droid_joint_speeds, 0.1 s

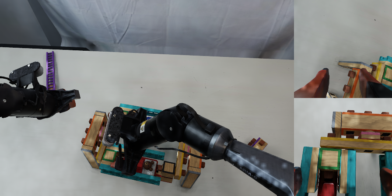R joints 50 96 -71 28 43 -49, 217 70 194, 8 57 -82, 99 -13 1, 93. L joints 0 73 -58 -12 50 -18, 305 225 240, 49 -20 -85, 18 -93 33, 35. Camera -7 -9 758, 55 3 -83, 5 -100 0

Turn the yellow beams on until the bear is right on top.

[0.05, -0.06, 0.08, 0.01, -0.05, 0.02, 0.06, 0.00, 0.00, 0.00, 0.00, 0.00, 0.00, 0.65]
